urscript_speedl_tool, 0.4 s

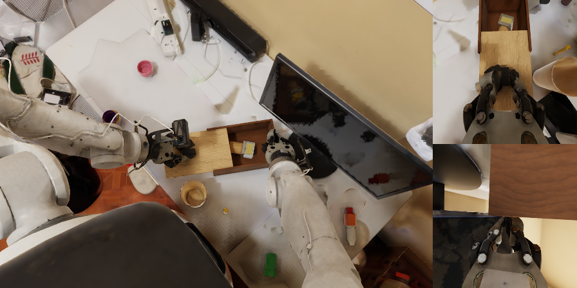R 173 958 295, 0 66 75, -100 4 -4, 0. L -80 951 246, 76 64 11, 14 0 -99, 17. Camera 1041, 0 96 27, 100 0 0

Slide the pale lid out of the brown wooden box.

speedl(in_tool([0.000, -0.001, 0.000, 0.00, 0.00, 0.00]), a=5) # right
rq_move(255) # right
speedl(in_tool([-0.017, -0.001, -0.020, 0.00, 0.00, 0.00]), a=5) # left
rq_move(234) # left
